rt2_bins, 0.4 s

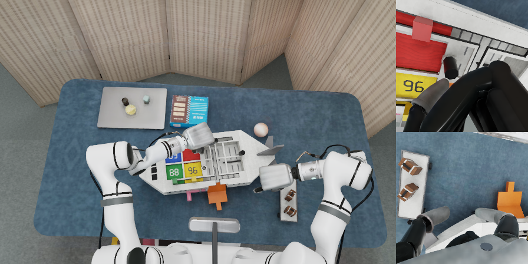R 261 -199 199, -18 6 -98, -15 98 9, 35, tips 2 96 125, -7 128 147, -14 80 85, -30 80 74, -46 82 67. L 421 25 186, -13 -28 -95, 47 -86 19, 34, tips 9 94 125, 27 124 145, 22 86 74, 40 82 70, 57 84 61. Camera -16 50 1337, 40 0 -92, 3 -100 1

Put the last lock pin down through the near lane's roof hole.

0 128 128 128 128 128 128 151 128 128 128 128 128 128 128 128 128 128 128 128 128 128 128 119 42 136 158 117 44 147 128 128 128 128 128 128 128 128 128 128 128 128 128 128 128
